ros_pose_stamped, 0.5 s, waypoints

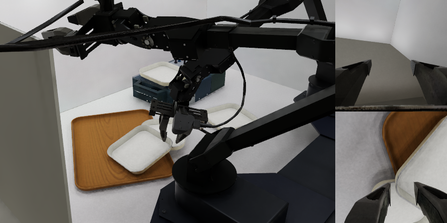R 235 137 77, 28 4 -96, 69 68 23, 27. L 302 382 414, 96 27 -8, -28 94 -19, 68. Camera -327 742 604, 61 -64 -48, -72 -69 0
right_pose: {position: {x: 0.2354, y: 0.1373, z: 0.0770}, orientation: {x: 0.392, y: 0.909, z: 0.074, w: 0.121}}
right_gripper: {position: 0.0275}
left_pose: {position: {x: 0.3016, y: 0.3823, z: 0.4136}, orientation: {x: -0.168, y: 0.714, z: 0.028, w: 0.679}}
left_gripper: {position: 0.0680}

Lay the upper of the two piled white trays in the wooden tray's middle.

right_pose: {position: {x: 0.2374, y: 0.1305, z: 0.0607}, orientation: {x: 0.395, y: 0.909, z: 0.061, w: 0.120}}
right_gripper: {position: 0.0272}
left_pose: {position: {x: 0.3016, y: 0.3824, z: 0.4137}, orientation: {x: -0.168, y: 0.714, z: 0.028, w: 0.679}}
